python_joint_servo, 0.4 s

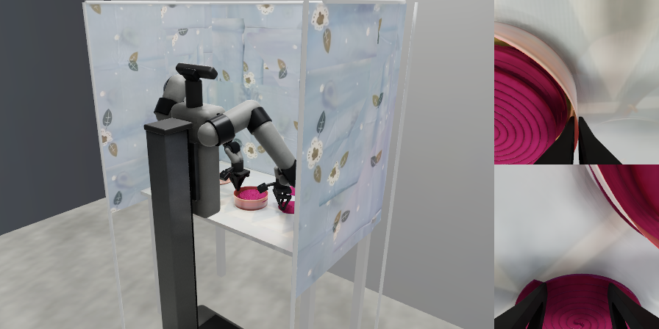R joints -14 45 -43 -114 -57 -5 -82, 380 -116 16, 0 -1 -100, 66 75 0, 51. L joints -55 46 -82 -104 -52 -28 -56, 329 97 57, 1 -1 -100, 1 100 -1, 3. Camera -1073 -1116 852, 72 60 -34, 64 -77 0
right.servo_j([-0.252, 0.786, -0.743, -1.996, -0.988, -0.087, -1.425])
right.gripper.move(0.051)
left.servo_j([-0.955, 0.808, -1.438, -1.812, -0.907, -0.496, -0.977])
left.gripper.move(0.003)

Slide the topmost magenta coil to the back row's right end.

right.servo_j([-0.269, 0.768, -0.760, -1.978, -0.975, 0.012, -1.425])
right.gripper.move(0.052)
left.servo_j([-0.954, 0.806, -1.439, -1.815, -0.907, -0.494, -0.977])
left.gripper.move(0.000)
